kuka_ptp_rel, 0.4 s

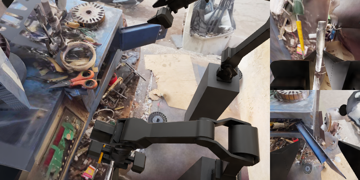R joints -2 70 74 -44 0 -1, 356 -241 276, 77 -3 -64, -2 -100 1, 86. L joints 1 103 68 -38 -14 91, 383 276 48, 28 25 -93, -96 0 -29, 11. Camera 266 414 792, 12 -51 -85, -97 -24 0

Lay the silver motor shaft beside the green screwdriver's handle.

L: PTP_REL {A1 -10.29, A2 3.52, A3 3.71, A4 -2.81, A5 -2.60, A6 -10.49}
L: GRIP(0.0)
